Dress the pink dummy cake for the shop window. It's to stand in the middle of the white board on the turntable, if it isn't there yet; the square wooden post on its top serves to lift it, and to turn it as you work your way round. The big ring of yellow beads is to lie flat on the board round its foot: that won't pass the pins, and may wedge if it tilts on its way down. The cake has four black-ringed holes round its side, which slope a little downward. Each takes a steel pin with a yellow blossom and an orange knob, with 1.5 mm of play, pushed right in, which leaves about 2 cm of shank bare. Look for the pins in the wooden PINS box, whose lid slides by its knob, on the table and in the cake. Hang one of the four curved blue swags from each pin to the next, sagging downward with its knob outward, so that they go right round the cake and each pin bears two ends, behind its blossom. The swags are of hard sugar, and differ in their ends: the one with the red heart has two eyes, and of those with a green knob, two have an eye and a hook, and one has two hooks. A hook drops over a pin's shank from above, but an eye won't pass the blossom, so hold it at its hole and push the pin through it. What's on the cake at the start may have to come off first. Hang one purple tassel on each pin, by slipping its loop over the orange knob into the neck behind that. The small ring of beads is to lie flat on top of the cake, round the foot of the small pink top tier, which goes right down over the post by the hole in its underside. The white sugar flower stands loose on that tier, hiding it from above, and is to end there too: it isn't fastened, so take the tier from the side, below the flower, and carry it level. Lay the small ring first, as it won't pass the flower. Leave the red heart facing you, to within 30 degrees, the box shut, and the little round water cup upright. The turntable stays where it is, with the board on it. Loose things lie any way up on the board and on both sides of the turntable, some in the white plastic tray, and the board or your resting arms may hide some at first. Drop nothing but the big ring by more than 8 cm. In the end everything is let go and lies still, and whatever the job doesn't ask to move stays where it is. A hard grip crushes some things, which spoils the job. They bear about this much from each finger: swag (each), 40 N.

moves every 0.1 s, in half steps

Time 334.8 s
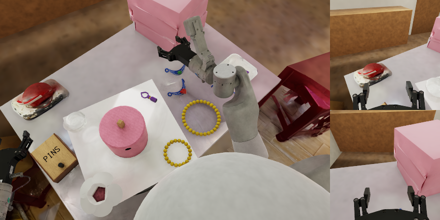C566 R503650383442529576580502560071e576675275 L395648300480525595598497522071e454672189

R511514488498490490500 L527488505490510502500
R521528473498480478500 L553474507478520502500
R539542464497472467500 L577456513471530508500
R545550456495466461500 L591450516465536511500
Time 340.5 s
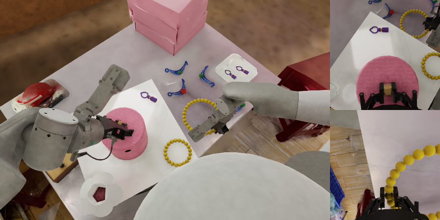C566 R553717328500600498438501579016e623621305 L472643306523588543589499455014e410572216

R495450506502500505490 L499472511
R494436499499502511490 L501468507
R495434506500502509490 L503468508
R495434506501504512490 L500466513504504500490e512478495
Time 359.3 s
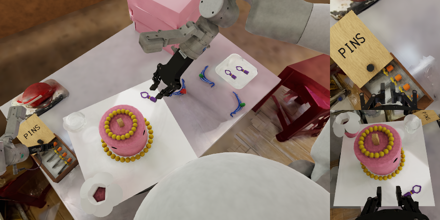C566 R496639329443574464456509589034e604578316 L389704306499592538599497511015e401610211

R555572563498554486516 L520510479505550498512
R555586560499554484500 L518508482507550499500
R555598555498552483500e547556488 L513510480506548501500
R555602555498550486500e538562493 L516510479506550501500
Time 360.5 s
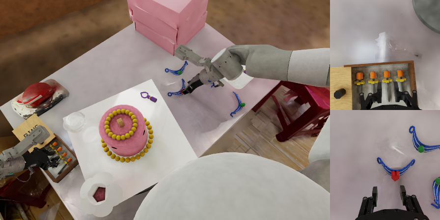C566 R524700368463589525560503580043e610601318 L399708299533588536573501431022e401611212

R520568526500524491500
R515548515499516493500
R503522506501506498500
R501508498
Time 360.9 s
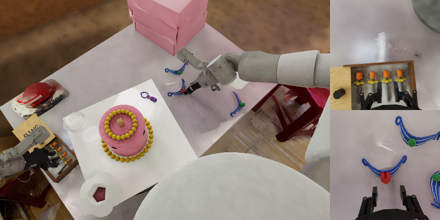C566 R526708372469591529568500573043e606604321 L399708299533588535572501431022e401611212

hold
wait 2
R492520503 L505518507
R485536508501498503500 L511534514500498500500
R487530502 L511528510
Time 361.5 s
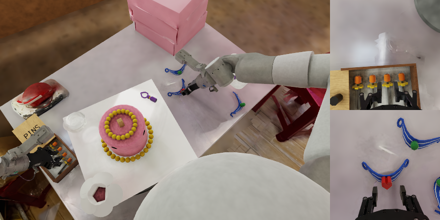C566 R524712373467590529567500574043e604606322 L400712301533588535573501431022e402612215

R493528501498496499500 L510524507
R489528503 L506524510500496500500
R491526504500498500500 L509522509
R493520501 L505516507
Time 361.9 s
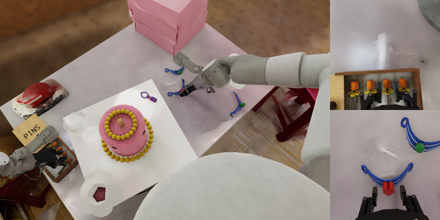C566 R522716374467590529566500575043e600608324 L402717302532588535574500432022e402614217

R497518501 L503512506
R495516502 L503512506
R496514503 L503510508
R495514502 L504510509
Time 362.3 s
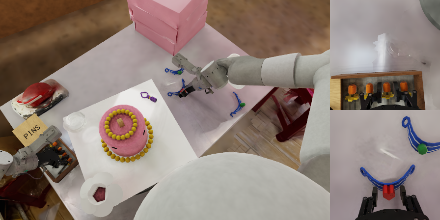C566 R521719375467590529566500575043e598609324 L403719303532588535574500432022e403616219

R495514502 L504510509
R496512500 L503508506
R498506499499500502466e503510499 L500502504503498499478
R501502498499500502466e505508498 L498500504503498499478
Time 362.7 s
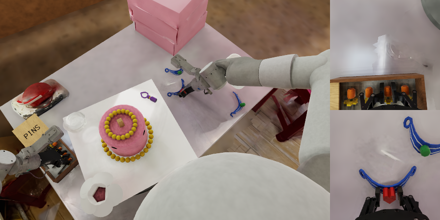C566 R521720375466590529566501575027e597610325 L404721304532588536574500432013e403617220

R503502499500500500476 L499498502500500500488
R501502498500500500488 L497498501500500500488
R501502498500500500488 L497500501500498500488
R501502498500500500488
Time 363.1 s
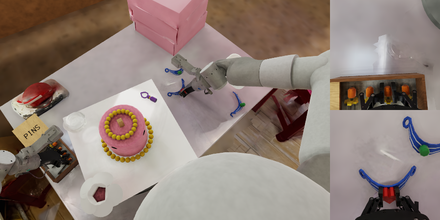C566 R521720375466590529566501575021e598611324 L403721304532587536574500433013e403617219

hold
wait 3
R501482498 L500480500
R501462498 L500458500
R497432501502496505490 L503432499504502502490
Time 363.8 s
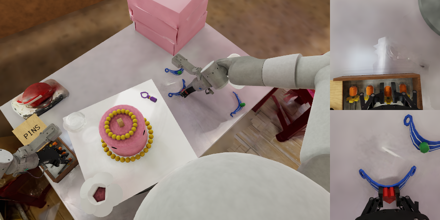C566 R522718373467590528566501575021e599609324 L404717304532588536574500433013e403615218

R496414500502492510490 L506418497504504502490
R500402482502478522490 L527398487510510503490
R502394465503466533490 L547386479515516506490
R510398455503466538490e596492433 L556380475518518505490
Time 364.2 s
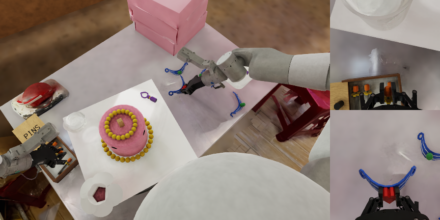C566 R521698366446582519547511588021e614603316 L411695300533586539568507427013e401606203

R506398454503464538490e582502432 L556380475518518505490e508486412
R497404444502464539490 L554382474518518505490e511494418
R489408443502464539490 L557384473518518505490
R476412438505462539490 L557384473517518507490
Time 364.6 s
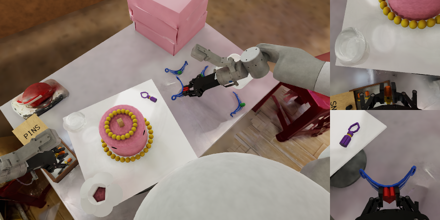C566 R519679352423563500515519597021e626604306 L424672294536582544557518420013e404604188

R467414438507462539490 L556382475518518505490
R454426429507462539490 L561390478515518506490
R446438427507462538490 L566398480514518507490
R433450416507460535490 L582414489512522506490
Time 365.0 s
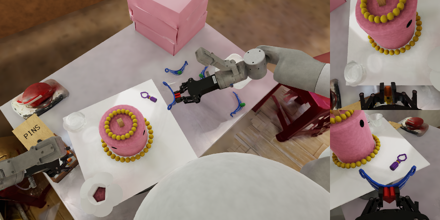C566 R509665336411539478482514597021e625605306 L438650289540579546545528415013e406602181

R424456416507460535490 L592426496510522507490
R428464422506462532490 L609442503505524507490
R435472430505466530490e452528540 L621452506504524509490
R452480448505476521490e464528526 L624458508503524511490
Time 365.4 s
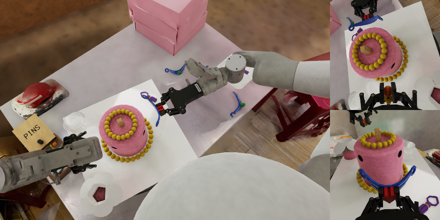C566 R495657321412521457456503590021e616607314 L460639289543580543530532410013e404599190

R469492464502486513490 L624460508503526511490e483482602
R485494485501494507490 L625460511503526511490e488482618
R495496497 L630462509501526507490
R498496504 L626468509503528508490
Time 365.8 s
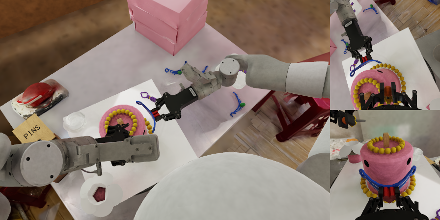C566 R492657317414517453452501588021e614610316 L486631291544582536512535407013e403593212

R498496504 L618472512505526507490
R498494504 L601510514506528505490
R498494504 L584544517506532501490
R499496502 L561576513504530497490e513544561
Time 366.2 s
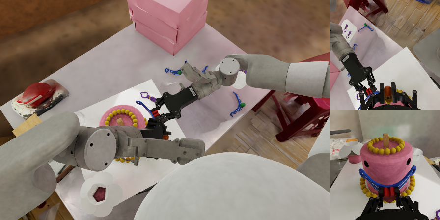C566 R492657318413517453452501588021e614610316 L505635295549581531491540409013e407591232

L542588515504528497490e508558545
L529572506499520497490
L519550503499512497490
L510524503501506498490
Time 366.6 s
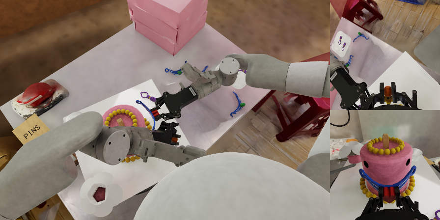C566 R492656318413517453452500588021e614609316 L510647297554580526480542411013e408599237

L503510499
hold
hold
R491500495 L495506504
R482498491498498499490 L491508504501498503490
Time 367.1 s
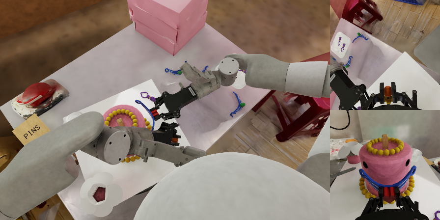C566 R491656317413517453452500588021e613610316 L510648297554580526480542412013e408599237

R483498489 L489506503
R484498492 L489504503
R485500494 L489506503
R487500491497500501490 L487506502499498502490
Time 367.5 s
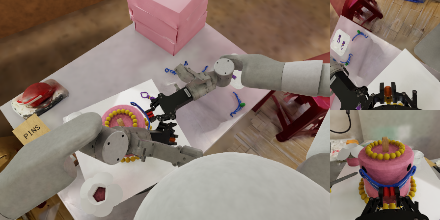C566 R488656316414517452452501588021e611610318 L508649298553580526480542412013e408599236

R492500494 L490506502
R492502494 L495502502
R488502492 L496502503
R492502494
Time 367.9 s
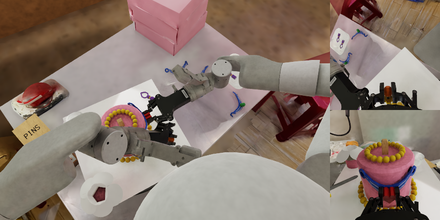C566 R486656315414516452452501588021e610610318 L508649298553581526480542411013e408600236

R497502496
hold
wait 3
R501502498 L496500498
R501500498501502498490 L495500497
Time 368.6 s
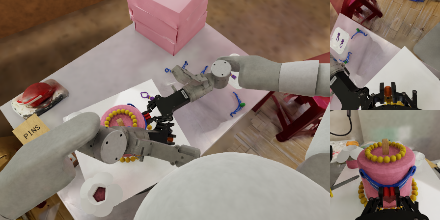C566 R486656315414516452452502588021e610610318 L507650298553581526481542411013e407600236

L492500498
L490502502
L489502503
L487502504
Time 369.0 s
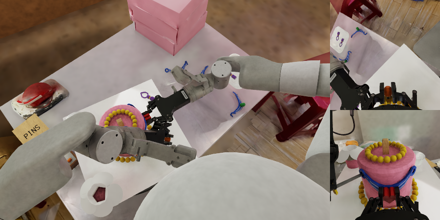C566 R486656315414517453452502588021e610610318 L505650298553581526480542411013e407600234

L487502504
L485504503
L482504504
L479504505
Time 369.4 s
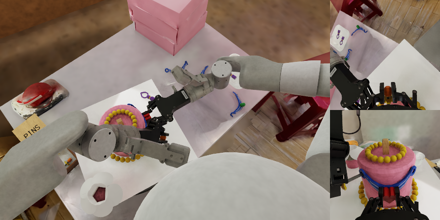C566 R486656315413517453452502588021e611610318 L502650299553581527480542411013e406600232

L487504502
L490504502
L488504501
L486504502
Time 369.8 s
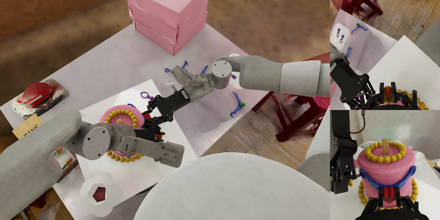C566 R486656315413517453452502588021e611610318 L499650300553581527480542411013e405600230

L487504502
L487504502
L487504502
L487504502
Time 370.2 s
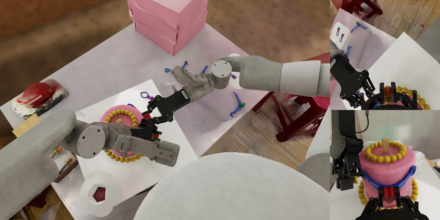C566 R486656315413517453452502588021e611610318 L497651301553581526480542411013e405600229

L492502503
hold
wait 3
L497502501500500500514
L498502499500500500513
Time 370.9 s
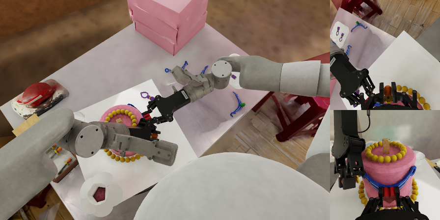C566 R486656315413517453452502588021e611610318 L496651301553581526480542411018e405600229

L500502500500500500511
L504500497
L504500497
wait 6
L491484495
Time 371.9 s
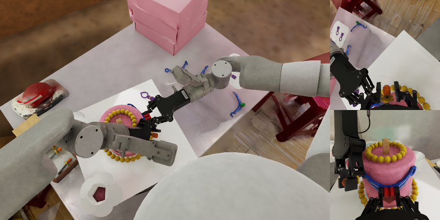C566 R486656315413517453453502588022e611610318 L496651300553581526480541411025e404600227

L480468490
L463450481500496500500
L452442471496492498500
L436442449491478495500
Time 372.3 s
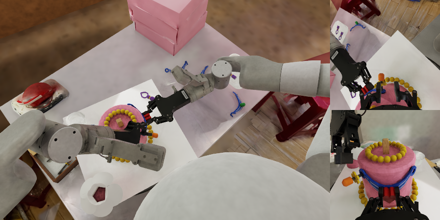C566 R486656315413517453452502588022e611610318 L489642294553581525485538409025e403598218

L424446429486466493500
L411472445489464494500
L403496470494464495500
L394528492495464493500
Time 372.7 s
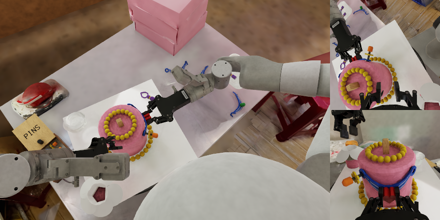C566 R486656315413517453452502588022e611610318 L471638284550580532509531405025e402600196

L387552509497466492500
L385562517497466492500
L385564517497464492500
L388568516497466494500
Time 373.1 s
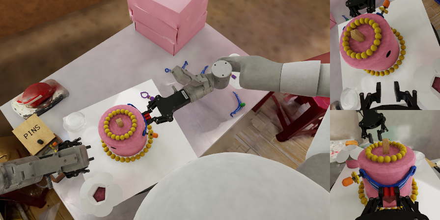C566 R486656315413517453452502588022e611610318 L451648288547578541530530409025e405603183

L388572516497468494500
L396578518496470495500
L400586518494472499500
L411594519495476502500
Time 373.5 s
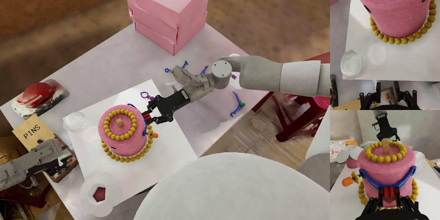C566 R486656315413517453452502588022e611610318 L429664292539578549550527418025e406605181

L419600521494478503500
L425604519493480505500
L424604521493480505500
L424604521493480505500e491538543
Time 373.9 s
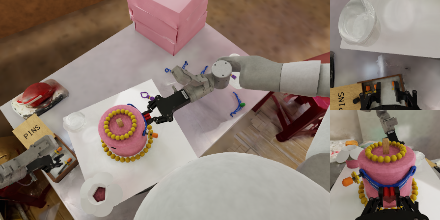C566 R486656315413517453452502588022e611610318 L410687298527581552562527426025e403608189

L424604521493482505500e494544546
L434596518495482502500
L442584517495484504500
L459560510496488503500
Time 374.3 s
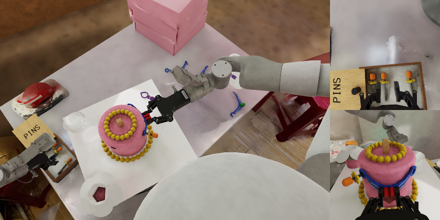C566 R486656315413517453452502588022e611610318 L397705302518584552570526433025e402616198

L473540509497494501500
L485520503
L496506500
hold
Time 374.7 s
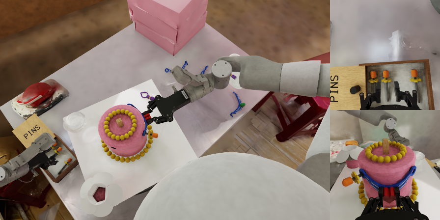C566 R486656315413517453452502588022e611610318 L395708303517584551571526434025e402617201

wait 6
L501518512
L503534520
L513538523500500500500
L509522514
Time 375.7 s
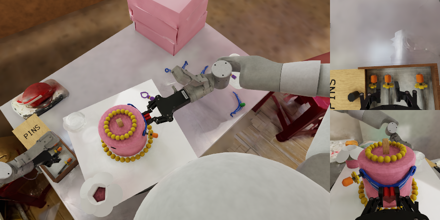C566 R486656315413517453452502588022e611610318 L395714306516584552571526435025e403620205

L508518511
L505518512
L510518512
L508516511
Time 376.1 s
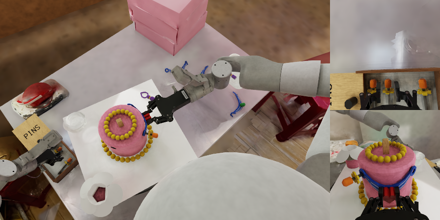C566 R486656315413517453452502588022e611610318 L396716307516584552571526435025e403622207

L507512508
L505512507
L505512507
L507514508
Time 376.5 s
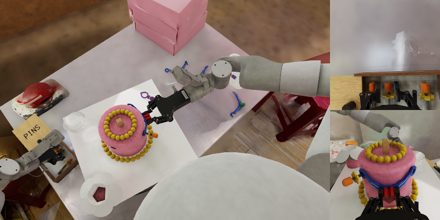C566 R486656315413517453452502588022e611610318 L396719309516584552571526435025e403623209

L505510507
L504504505500498500475
L504502502500498500475
L506500501498500499486
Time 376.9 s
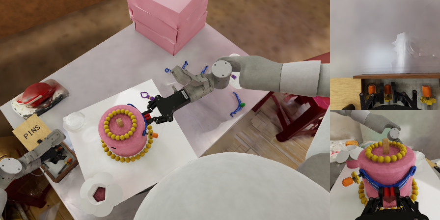C566 R486656315413517453452502588022e611610318 L397720310515584552572526435013e404624210

L503500499500500500488
L502500501500500500488
L502500501500500500488
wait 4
L505480496
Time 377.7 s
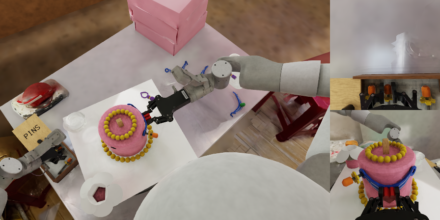C566 R486656315413517453452502588022e611610318 L397719309515584551572526435013e403623209

L509460491
L509434496502500496490
L512418499503498495490
L512394524505494487490
